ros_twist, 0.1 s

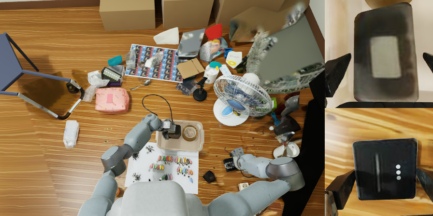R 296 -498 17, 14 2 -99, 17 -99 1, 82. L 545 -110 58, 11 -43 -90, -97 14 -19, 97. Camera 41 -17 1574, 41 -2 -91, -6 -100 0

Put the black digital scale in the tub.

right_twist: {linear: {x: -0.005, y: 0.007, z: 0.032}, angular: {x: 0.00, y: 0.00, z: 0.00}}
right_gripper: {position: 0.041}
left_twist: {linear: {x: 0.006, y: -0.005, z: 0.012}, angular: {x: 0.00, y: 0.00, z: 0.00}}
left_gripper: {position: 0.084}
